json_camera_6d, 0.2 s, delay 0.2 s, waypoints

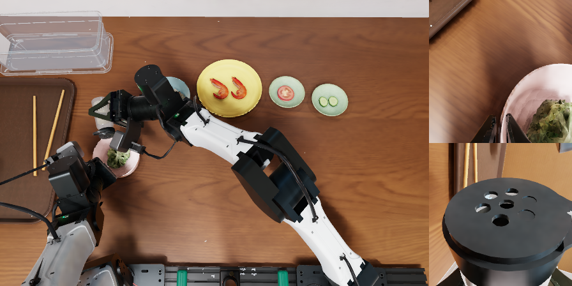R -271 -71 724, -97 7 25, -26 -17 -95, 37. L -300 53 769, -23 -42 88, 84 -55 -4, 7. Camera 790, 0 -34 -94
{"right": {"position": [-0.271, -0.071, 0.724], "rotation": [0.027, 0.983, -0.183, -0.256, -0.170, -0.952], "gripper": 0.037}, "left": {"position": [-0.300, 0.053, 0.769], "rotation": [-0.499, -0.726, -0.474, 0.836, -0.548, -0.040], "gripper": 0.007}}

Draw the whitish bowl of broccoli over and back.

{"right": {"position": [-0.282, -0.081, 0.722], "rotation": [0.022, 0.984, -0.176, -0.233, -0.166, -0.958], "gripper": 0.000}, "left": {"position": [-0.300, 0.053, 0.769], "rotation": [-0.501, -0.726, -0.470, 0.835, -0.549, -0.041], "gripper": 0.004}}
